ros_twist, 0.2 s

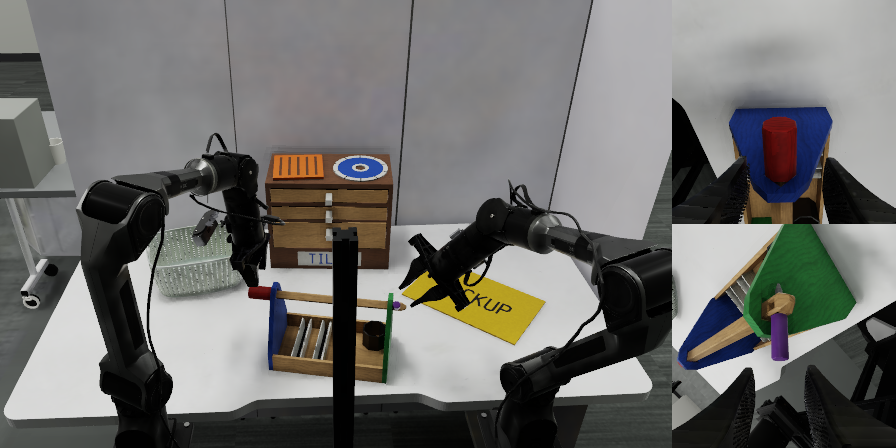R 170 -137 200, 23 55 -80, -66 -52 -54, 29. L 263 146 182, 2 -10 -100, 98 -21 4, 43. Camera -657 28 870, 84 -3 -54, -4 -100 0

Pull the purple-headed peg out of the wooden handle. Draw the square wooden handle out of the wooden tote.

right_twist: {linear: {x: 0.000, y: 0.000, z: 0.000}, angular: {x: 0.00, y: 0.00, z: 0.00}}
right_gripper: {position: 0.028}
left_twist: {linear: {x: 0.000, y: 0.000, z: 0.000}, angular: {x: 0.00, y: 0.00, z: 0.00}}
left_gripper: {position: 0.042}
